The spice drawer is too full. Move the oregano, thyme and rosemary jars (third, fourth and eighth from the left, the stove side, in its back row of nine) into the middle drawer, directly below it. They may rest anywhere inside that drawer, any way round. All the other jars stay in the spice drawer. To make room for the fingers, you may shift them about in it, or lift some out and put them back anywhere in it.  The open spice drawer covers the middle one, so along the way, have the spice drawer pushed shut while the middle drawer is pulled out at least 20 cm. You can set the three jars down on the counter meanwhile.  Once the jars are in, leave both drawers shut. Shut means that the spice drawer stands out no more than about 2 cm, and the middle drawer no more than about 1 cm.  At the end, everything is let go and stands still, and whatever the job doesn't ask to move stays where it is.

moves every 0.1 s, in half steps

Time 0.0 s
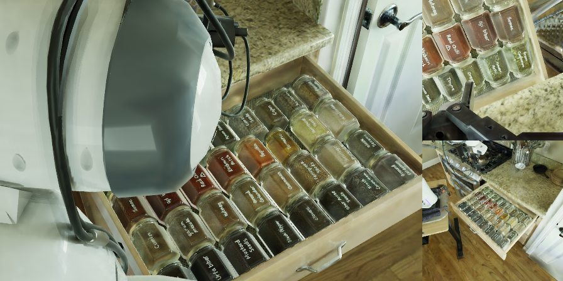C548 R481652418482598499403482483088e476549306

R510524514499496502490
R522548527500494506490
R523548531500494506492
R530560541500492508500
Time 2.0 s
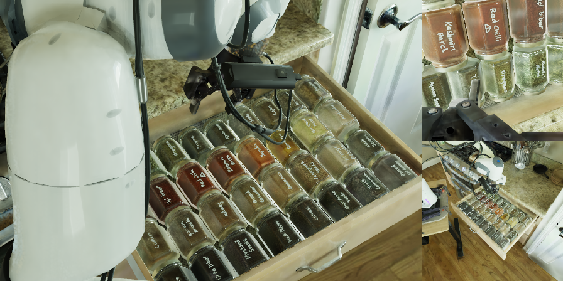C548 R501696442467594491413466465078e482568356

R522566548498490515500
R525574553498488515500
R521562544499490513500
R516570541497490513500
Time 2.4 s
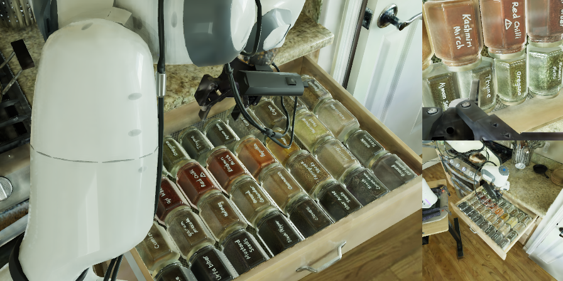C548 R505705447464592488416462462078e486578364

R509570539498490515500
R506570538498490515500
R506566536499490513500
R504548528501494510500
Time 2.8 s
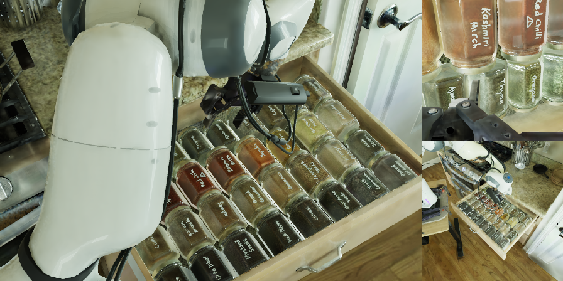C548 R506715451461591486419458458078e489587371

R500540523501494510500
R497532518501496510500
R494528514501496510500
R495526512501496510500
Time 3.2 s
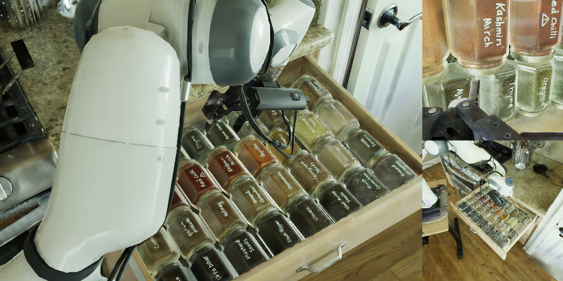C548 R507721453459590485421457457078e491592374

R494522510498496509500
R494520510498496509500
R494520510500498508500
R496520509500498508500
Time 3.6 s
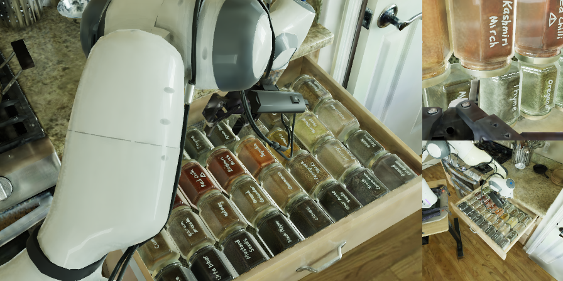C548 R506724453458589484422456456078e492595375

R496516507500498508500
R495510505500498508500
R495506505500498506500
R495502504500500506500
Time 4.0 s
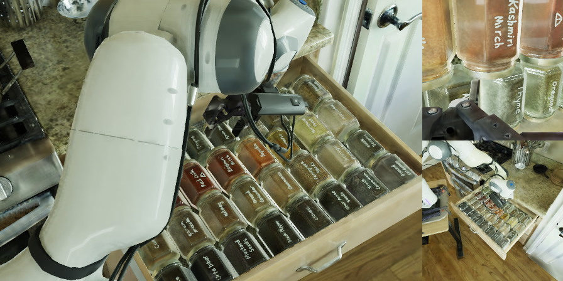C548 R506725454458589483423455455078e493597376

R495500504502500506500
R494500502500500506500
R494500502500500506500
R494500502500500506500
R496500501502500506500
R496500501
hold
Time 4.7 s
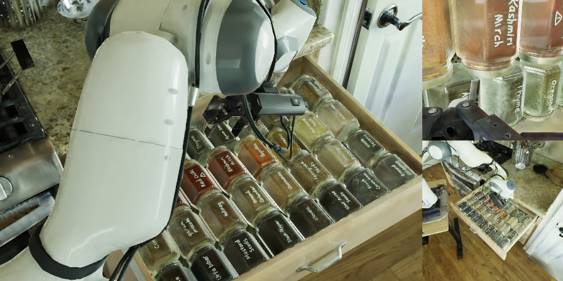C548 R506725454457589484423454455078e493597376

hold
R496500501
R496500501
hold
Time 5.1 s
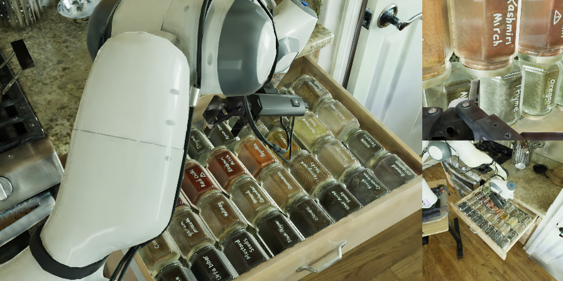C548 R506725454456588484424453455078e493597376

hold
hold
hold
R499520498
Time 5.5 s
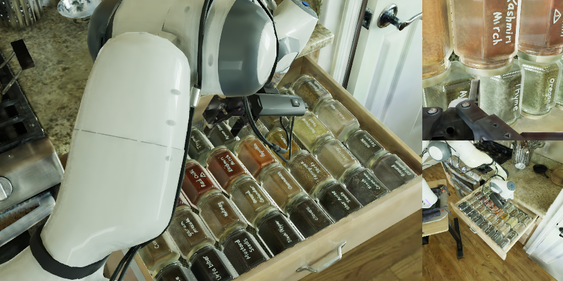C548 R506725454455588484424453455078e493598376

R498538494
R496554493
R498564494
R496556509
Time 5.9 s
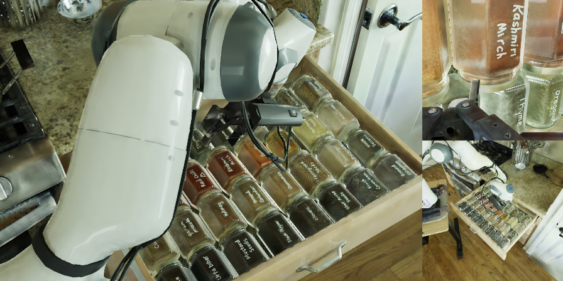C548 R504732452454587482425451455078e494601377

R493546521
R489528534
R487516543
R486510546
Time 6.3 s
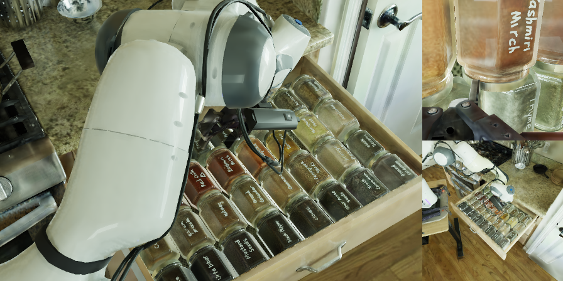C548 R502736455453587483426451454078e494606379

R484510546500502494500
R480518539498504494500
R476526532496504495500
R475534522496502495500
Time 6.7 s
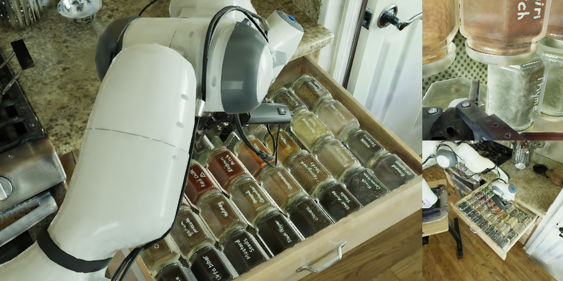C548 R499737461453587484426452454078e493609380

R475538515496502495500
R484530511496502495500
R489526505496504495500
R494524502498504494500
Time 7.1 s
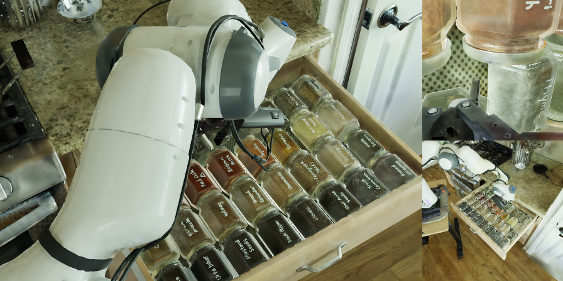C548 R496741461453587483426451453078e493613381

R495522497498504494500
R496516501498504492500
R498518501500504492500
R498518499500504492500
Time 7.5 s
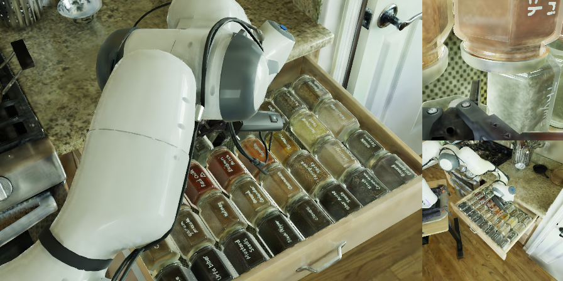C548 R496743460453586482426450454078e493614381

R497522497500504492500
R497522497500504492500
R498518499500504494500
R498514499502504493500
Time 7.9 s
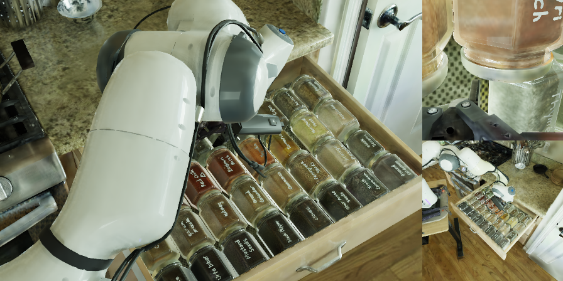C548 R495745459453586482426450454078e493615382

R500510500502504493500
R500508500502504491500
R500506500500504492500
R499506498500504494500
R499506498500504494500
R499506498500504494500
R499506498500502492500
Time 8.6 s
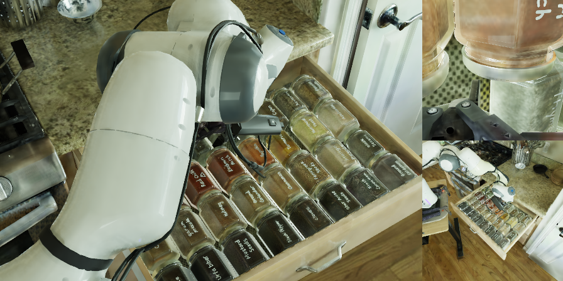C548 R495745460453586483426451454078e493615382

R501506498500502492500
R499506496500502494500
R501506496500502494500
R501506496500502494500
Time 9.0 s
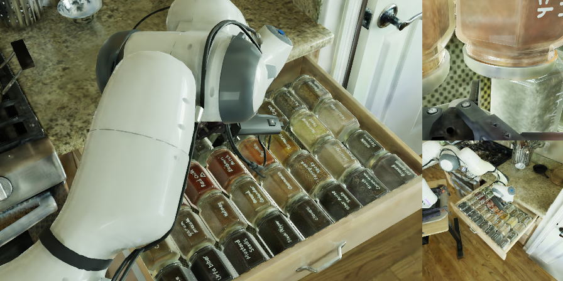C548 R495745460453587483426451454078e493615382

R501504496498502494500
R501504496498502494500
R501504496498502494460
R501504496498502494460
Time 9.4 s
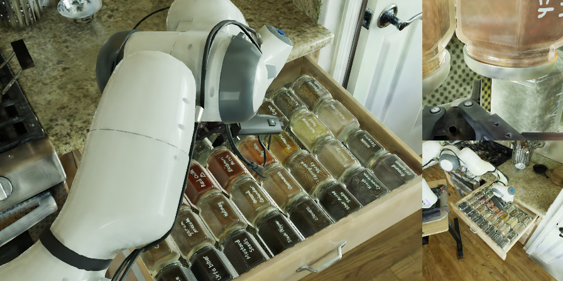C548 R495745460453587483426451454070e492615382

R501504496498502494460
R501504496498502494460
R501504496498502494460
R501504496498502494460
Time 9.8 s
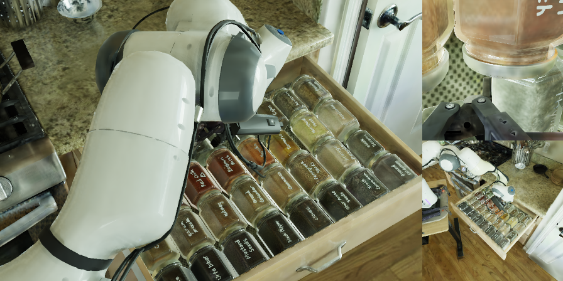C548 R495745461453587484425451455060e492615382

R502504493500502494460
R504504493
R504504491
R504504491
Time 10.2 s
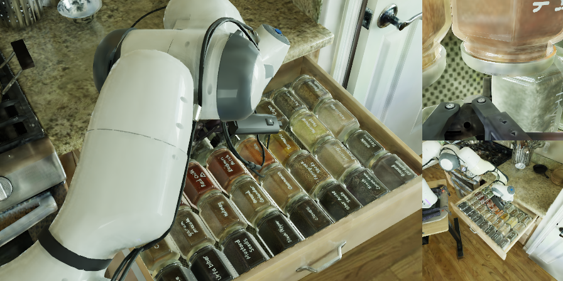C548 R495745461454588484424453455060e492614382

R504504491
R502482493502500499490
R501460498505500503490
R499432498512498507490
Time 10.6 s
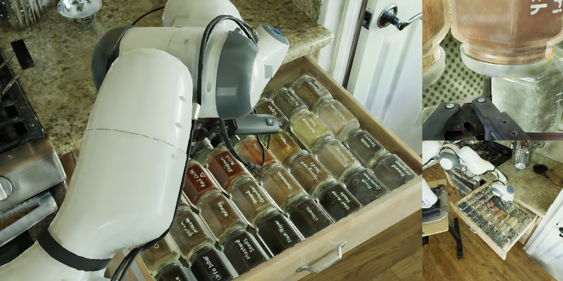C548 R495745461455588485424454455060e492612381

R498404501518498512490
R497376497523498516490
R495358489524498518490
R485340477517498516490
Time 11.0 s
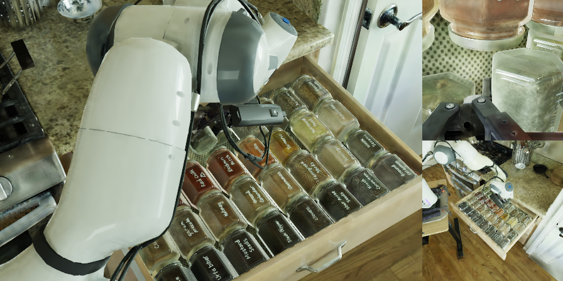C548 R496732461452587493425455452060e492602378

R476328465509496510490
R473366470504496507490
R461362465500494506490
R455356458495496504490
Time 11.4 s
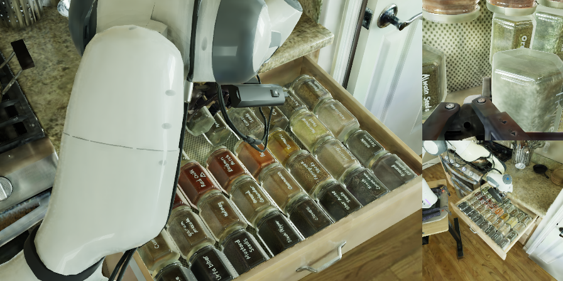C548 R493714459451587495425455451060e490588371

R439372467492496500490
R425386475491496498490
R415406484491496498490
R438434486492496500490
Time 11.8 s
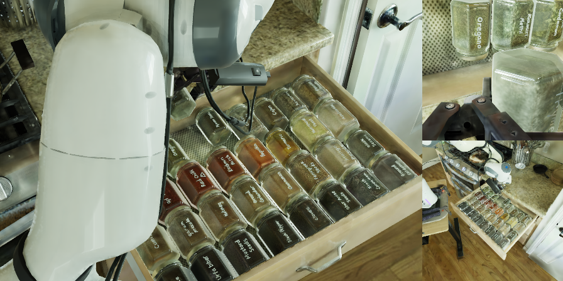C548 R482701458452587493425455452060e485579366

R436456493492496500490
R434468502492496500490
R422474509492496500490
R436474509494496500490
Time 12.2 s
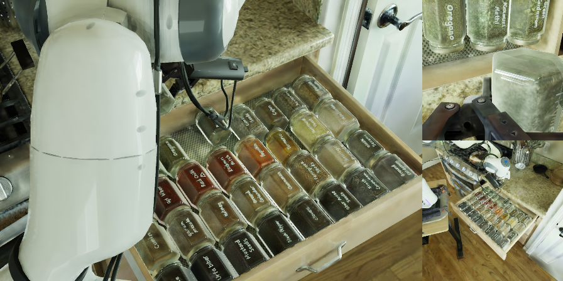C548 R471700458452587490425453454060e481578365

R432474517495496497490
R430476526495496497490
R422476534
R439478534498498499490
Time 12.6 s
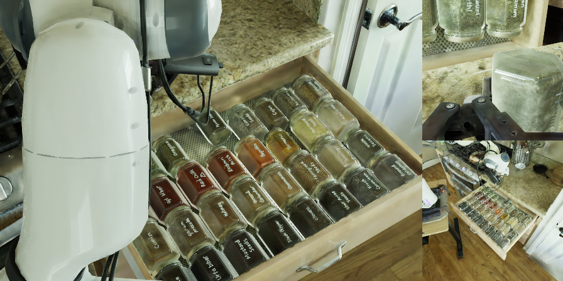C548 R459699458453587487425453454060e477578366

R438486538497498497490
R440494539
R439498542497498497490
R456496537
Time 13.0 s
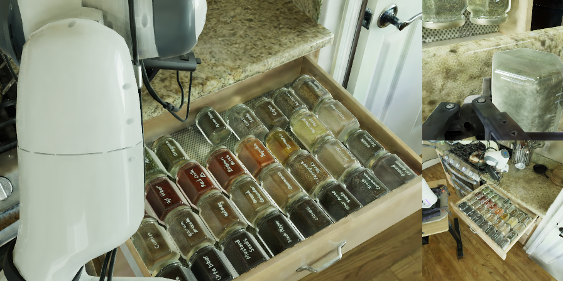C548 R449699460455588485424453456060e473580368

R468504534
R480510533
R486514531
R491508527
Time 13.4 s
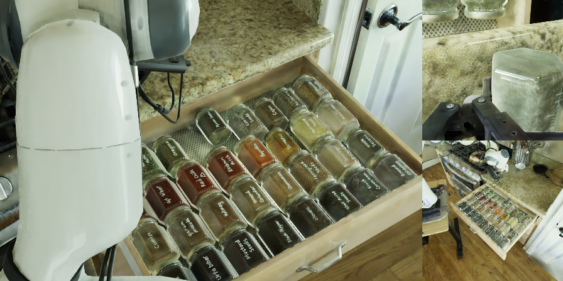C548 R445703462455588484423453456060e471582369

R493506527
R495504526
R497502526
R496504524
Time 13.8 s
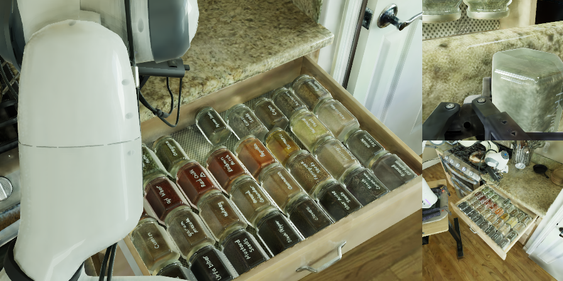C548 R445706462456588484423453456060e471584371

R496504524
R496504524
R496502524
R498502523
R498502521
R498502521
R498502521
R498502521
R498502521
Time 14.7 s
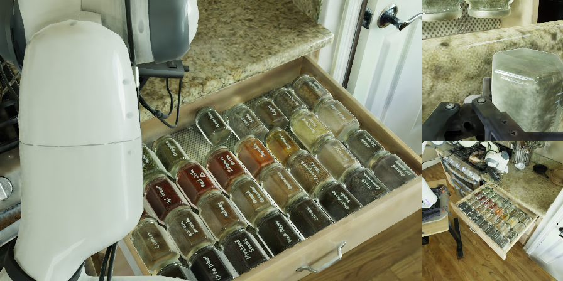C548 R444707463456588484423454456060e471585371

R498502521
R500502516
R503502512
R504502505
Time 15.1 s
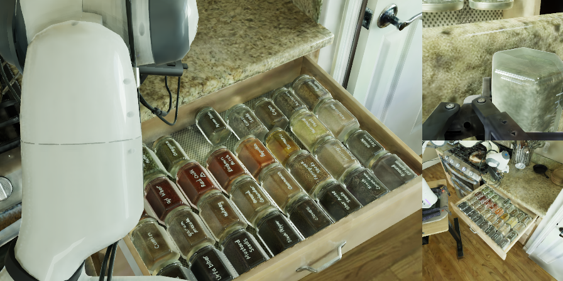C548 R444707465455588485423454455060e471586372

R505502503
R505502503
R504502501
R504502501
R504502501
R504502501
R504502501
R504502501
R504502499
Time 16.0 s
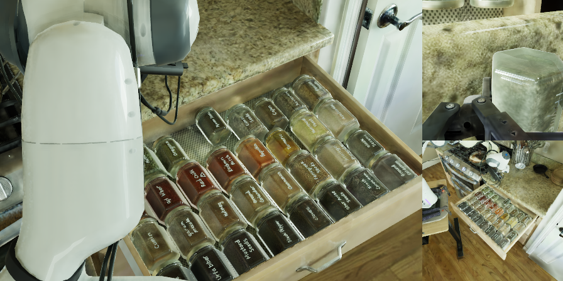C548 R444707465455588485424454455060e471586372

R506502498
R503502497
R503502497
R503502497
R503502497496498499519
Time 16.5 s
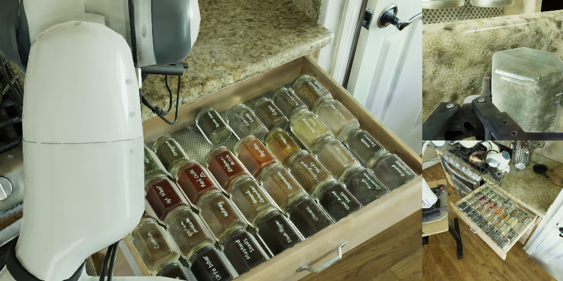C548 R444707465455588485424454455060e471587373

R505502496496498499519
R505502496498498499519
R503498495498500501512
R501490498
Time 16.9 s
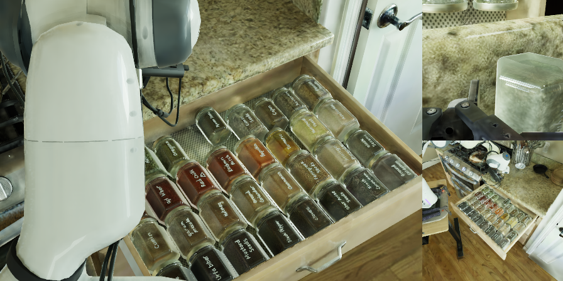C548 R444709465456588484424454455078e472588373

R500486500
R500484500
R499484498
R499486498
R499486498
R499486498
R499486498
R506462500
R511438501
R524416495
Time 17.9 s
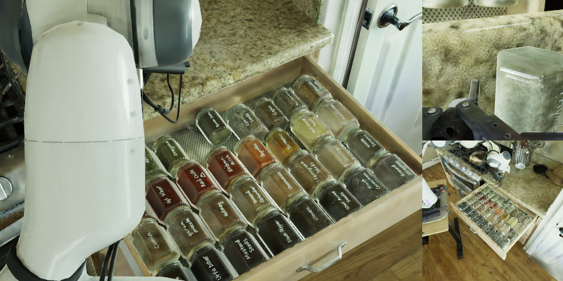C548 R445706467455588485424454455078e472587373

R534404487
R552426465
R567452444
R570478431
